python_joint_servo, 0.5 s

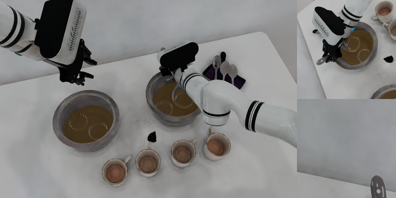R joints 49 114 -132 -47 -12 36 -285, 583 -136 106, 81 3 -59, 16 -97 18, 19. L joints -75 -70 129 53 -109 -75 94, 468 96 321, 16 -42 -89, -82 44 -36, 24. Camera 118 62 801, 45 -13 -88, -27 -96 0
right.servo_j([0.862, 1.984, -2.308, -0.814, -0.212, 0.620, -4.979])
right.gripper.move(0.019)
left.servo_j([-1.316, -1.216, 2.257, 0.932, -1.895, -1.305, 1.638])
left.gripper.move(0.024)

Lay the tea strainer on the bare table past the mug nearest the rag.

right.servo_j([0.884, 1.840, -2.366, -1.133, -0.031, 0.850, -5.039])
right.gripper.move(0.000)
